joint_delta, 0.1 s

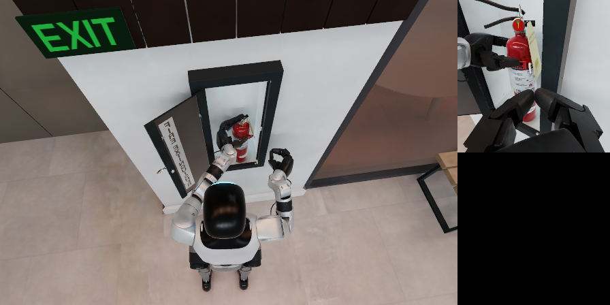R joints -15 -24 -12 -33 46 67 -57, 345 -192 956, 81 56 -19, 56 -83 -1, 0, tips -10 85 128, -8 91 124, -48 46 59. L joints -66 -7 -25 51 -32 20 55, 461 -61 959, 60 -78 -19, 80 60 4, 89, tips 11 30 125, 13 138 134, 45 45 60. Camera -199 -20 1946, 48 1 -87, -2 -100 -2

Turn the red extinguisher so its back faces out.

Rt500500500i500500500 L485538483530497498359505t500501500i500499500
